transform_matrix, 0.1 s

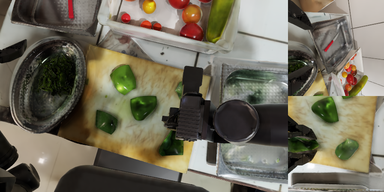R 248 -81 30, 0 -3 -100, 10 -99 2, 34. L 374 444 134, 76 -30 -58, -37 -93 1, 103. Camera 168 5 770, 19 5 -98, 27 -96 0
right matrix: 0.994 0.105 -0.004 0.248 0.105 -0.994 -0.025 -0.081 -0.007 0.025 -1.000 0.030; gripper: 0.034
left matrix: 0.538 -0.366 0.760 0.374 -0.207 -0.931 -0.302 0.444 0.817 0.005 -0.576 0.134; gripper: 0.103

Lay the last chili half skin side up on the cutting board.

right matrix: 0.994 0.107 -0.007 0.247 0.106 -0.994 -0.026 -0.081 -0.010 0.025 -1.000 0.026; gripper: 0.029
